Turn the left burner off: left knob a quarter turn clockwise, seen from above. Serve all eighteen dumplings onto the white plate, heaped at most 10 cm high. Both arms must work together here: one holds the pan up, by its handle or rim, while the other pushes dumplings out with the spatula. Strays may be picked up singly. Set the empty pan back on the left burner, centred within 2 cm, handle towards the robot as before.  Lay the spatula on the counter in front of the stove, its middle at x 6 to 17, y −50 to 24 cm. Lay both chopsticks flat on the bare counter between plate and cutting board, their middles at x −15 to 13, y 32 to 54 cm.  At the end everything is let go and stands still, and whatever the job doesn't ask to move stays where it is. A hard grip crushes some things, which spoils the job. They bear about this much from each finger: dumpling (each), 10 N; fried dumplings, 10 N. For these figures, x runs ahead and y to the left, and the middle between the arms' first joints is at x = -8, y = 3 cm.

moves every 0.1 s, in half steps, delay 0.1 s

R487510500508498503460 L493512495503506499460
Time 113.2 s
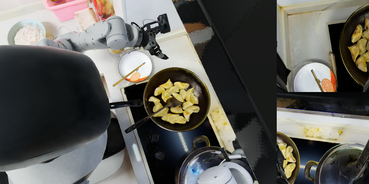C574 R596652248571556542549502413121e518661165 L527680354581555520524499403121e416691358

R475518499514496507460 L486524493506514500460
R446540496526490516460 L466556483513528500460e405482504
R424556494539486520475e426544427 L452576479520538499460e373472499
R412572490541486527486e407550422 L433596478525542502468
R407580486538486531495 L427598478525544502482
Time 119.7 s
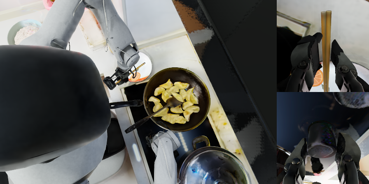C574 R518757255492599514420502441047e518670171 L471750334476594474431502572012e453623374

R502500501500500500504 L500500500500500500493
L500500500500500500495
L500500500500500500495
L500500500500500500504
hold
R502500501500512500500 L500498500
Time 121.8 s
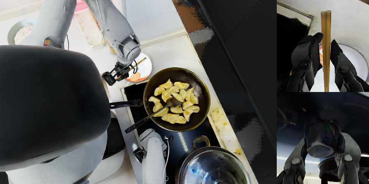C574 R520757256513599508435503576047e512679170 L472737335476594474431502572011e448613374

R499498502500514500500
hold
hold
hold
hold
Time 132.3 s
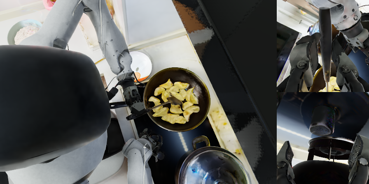C574 R519747256535591522419517556094e505680161 L498688278528488405450583475016e448631378

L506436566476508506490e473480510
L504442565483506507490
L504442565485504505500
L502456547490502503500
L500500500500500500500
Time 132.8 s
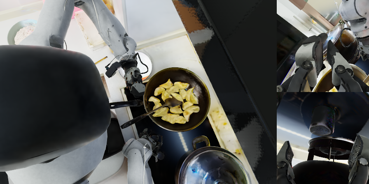C574 R519747256535591522419517556094e505680161 L498672294523472407443574464000e439627381

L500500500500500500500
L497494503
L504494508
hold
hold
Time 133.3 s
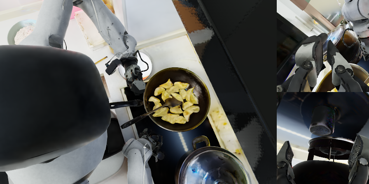C574 R519747256535591522419517556094e505680161 L499671295523471407443574463000e437627381

L497508497506502500540
L496514492515504501540
L492530482527506501531
L489540477539510499511
L486546474545512499500
L486546474545512499500
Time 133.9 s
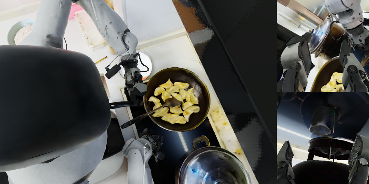C574 R519747256535591522419517556094e505680161 L497679291518493402442580484040e438621380

L484546473545512499500
L486546474545512499500
L486546474545512499500
L483546475545512499500
L483546475545512499500
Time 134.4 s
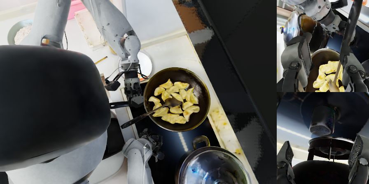C574 R519747256535591522419517556094e505680161 L494691285509533406442579522040e443609374

L485544476545512499500
L488532481532510499500
L490520486520508499500
L494510494510504501500
L497502497
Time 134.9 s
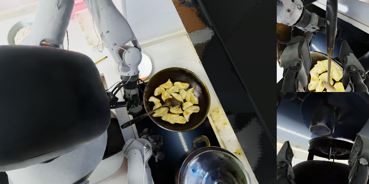C574 R519747256535591522419517556094e505680161 L492699280503558419445569547040e451600366

hold
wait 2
L499508496
L500514489
L500530477
L501542468
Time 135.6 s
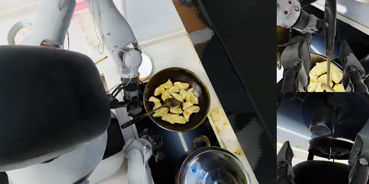C574 R519747256535591522419517556094e505680161 L492701279503559419445568548040e454601365

L498544465
L499540468
L500532470
L499526474
L498516482
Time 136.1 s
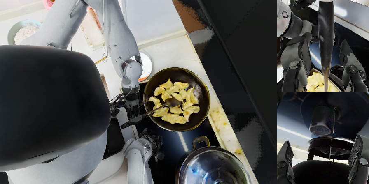C574 R519747256535591522419517556094e505680161 L493710271503559419445568548040e463607361

L497510490
L501506496497500501460
L501502498497500501460
L501502498500500500474
L498500499500500500479
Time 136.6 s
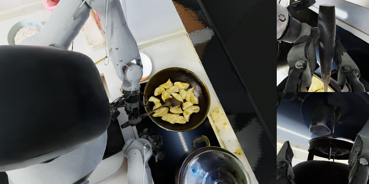C574 R519747256535591522419517556094e505680161 L493712269502558419445568548022e466610360

L498500499500500500479
L498500499500500500479
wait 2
L500494500494496498490
L502490501489494496490
L506480502477490494490
L508472503469488491490
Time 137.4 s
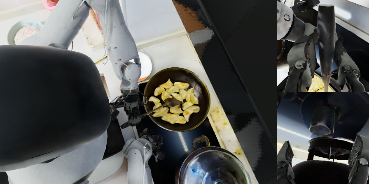C574 R519747256535591522419517556094e505680161 L493710269506553415445573542022e464611362

L507470505465486490490
L507470505464486489490
L507470505465486492490
L509472505465486492490
L507474505469486491490
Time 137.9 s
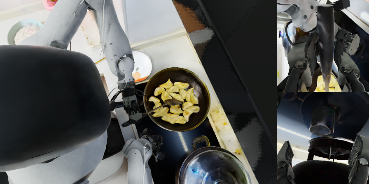C574 R519747256535591522419517556094e505680161 L495702270520522405450586510022e457621371

L505478504473488492490
L504484501481492493490
L504492501491496497490
L504496501496498499514e506500496
L504498501498500499505e508496496
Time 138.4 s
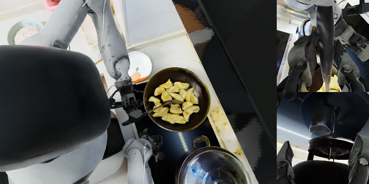C574 R519747256535591522419517556094e505680161 L496697270528505404454589491022e455629374

hold
hold
hold
hold
hold
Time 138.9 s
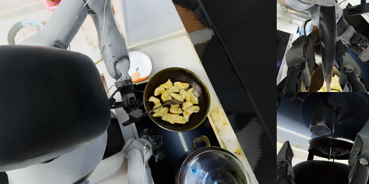C574 R519747256535591522419517556094e505680161 L496697270528504404455589491026e455629374

hold
hold
L500500500500500500474
L500500500500500500474
L500500500500500500484
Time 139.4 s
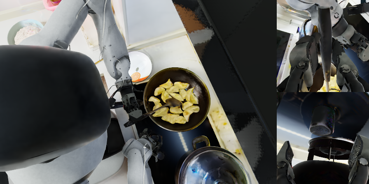C574 R519747256535591522419517556094e505680161 L496697270528504404455589491017e455629374

L500498500500500500484
L500498500500500500484
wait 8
L501506498504500499490
L501510496507500498490
L501518492513502498490
L500526487519502500490
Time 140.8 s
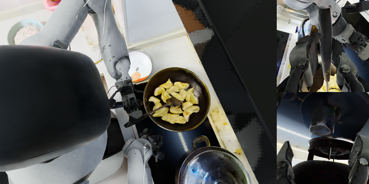C574 R519747256535591522419517556094e505680161 L496699270528508404455589494017e456628373

L500530483523502500490
L498528482523502500490
L498516487515502499490
L500514489511502498490e525482477
L501516492511502498490e526482475
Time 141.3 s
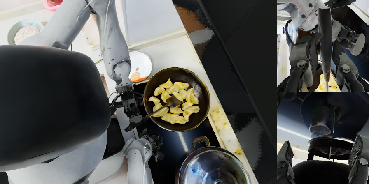C574 R519747256535591522419517556094e505680161 L496705267527524407455589510017e461623369

L501514492511502500490
L499512496506502500490
L499510496504502499490
L502512494507500498490
L502512494507500498490
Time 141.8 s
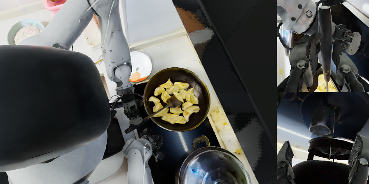C574 R519747256535591522419517556094e505680161 L496708265526531408455588516017e465621365

L498508493504502499490
L499506496
L501504498503500499518e510492489
L503502499502500501518e508492490
L500502500502500501515
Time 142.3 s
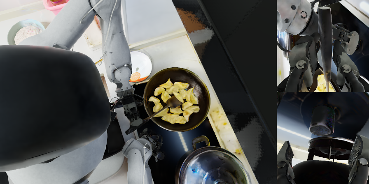C574 R519747256535591522419517556094e505680161 L496710265526533409456587519025e467621363

hold
hold
hold
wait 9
L501502496498498499500
L504504495496496499500
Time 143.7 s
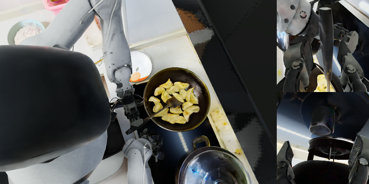C574 R519747256535591522419517556094e505680161 L496710265526534410455587520033e467620363

L506506489494494500500
L511508487492492499500
L508506490494494500500
L504504495
L503500497498500499466
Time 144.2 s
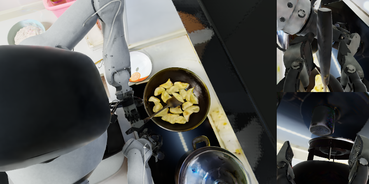C574 R519747256535591522419517556094e505680161 L498712263531530410455588514033e469625362

L503498497499500497466e507498492
L503498499498500499479e506498494
L500500500500500500482
L501502503500500500482
L499502502500500500482
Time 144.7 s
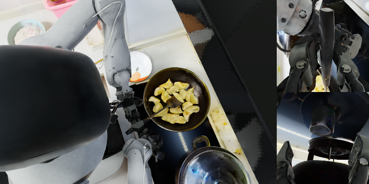C574 R519747256535591522419517556094e505680161 L498711262531529409455588513019e469625362

L501500503
L502498501498498499490
L503486503489494496490
L505474504481492493490
L506466508473490492490
L507458509467488490490
L508458507467488490490
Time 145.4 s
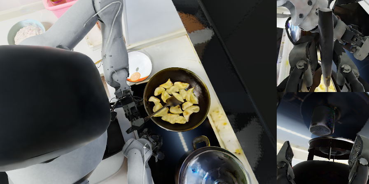C574 R519747256535591522419517556094e505680161 L499706264538513408459591496018e467630365

L506460506469490491490e463554531
L505472504479494493490e465546528
L505482504487494495490
L504488499492498497514
L503492499
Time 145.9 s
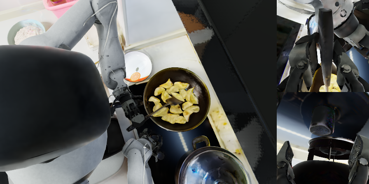C574 R519747256535591522419517556094e505680161 L500699265544494410465591477019e461639370

L502494501
L502496501499500497493
L503496499499500497491
L501496498498500499494
hold
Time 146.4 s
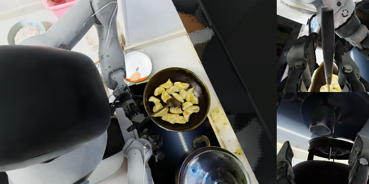C574 R519747256535591522419517556094e505680161 L500699265544493411466591476023e461639370

hold
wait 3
L500500500500500500477
L500500500500500500477
L500500500500500500484
L500500500500500500484
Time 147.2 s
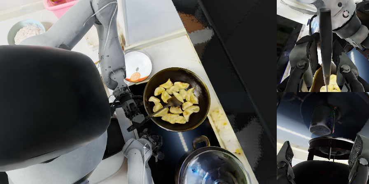C574 R519747256535591522419517556094e505680161 L500699265544493411466591476017e461639371

L500500500500500500484
hold
L499498502
L503486514500502506490
L508472526500504513490
L514452545497506514490
L513440558492508516490
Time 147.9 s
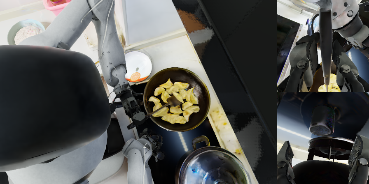C574 R519747256535591522419517556094e505680161 L500695268541495409458588476017e457635373

L514434567483508511490
L509434569476508502490
L507440570477508500490
L500444570478510503490
L499442568482510504490e462480510
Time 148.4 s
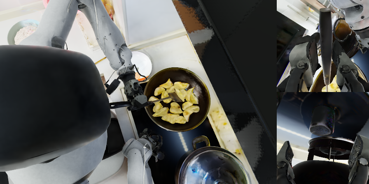C574 R519747256535591522419517556094e505680161 L500680283532482407448579466017e442629380

L497444567485510505490e466476507
L496460547490508503490
L499476532494504500490
L499490515
L504496508
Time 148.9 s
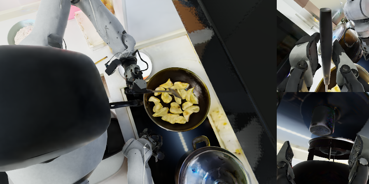C574 R519747256535591522419517556094e505680161 L499670295525472407443573463017e435626382

L503498503
hold
hold
hold
R497498501499494496500 L508488503505498504490
R497498501500488489500 L513478505507496509490
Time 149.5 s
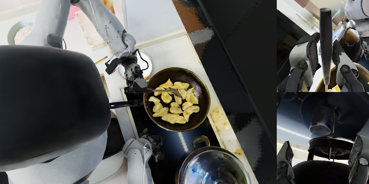C574 R519747256535591522419518556094e505680161 L500669295526473407443573463017e433625382

R494496504499478478500 L525450513514488514490
R494496506496468469500 L536430519519480519490
R487494508496462464500 L532412529517476519490
R485494507496460463500 L524412534516474521490
R481494506496460464500 L520412539512472519490
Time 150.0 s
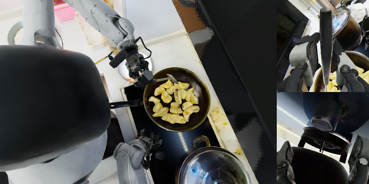C574 R520745258551580531415541534094e505679159 L506657300543493410434566464017e415622383

R481494506496462464500 L515410541507474517490
R483492507496462463500 L510418544503474516490
R479492505495460462500 L505422544501476515490
R479492505494460464500 L497428550498476518490
R481494506494462464500e484494479 L495434556494476521490
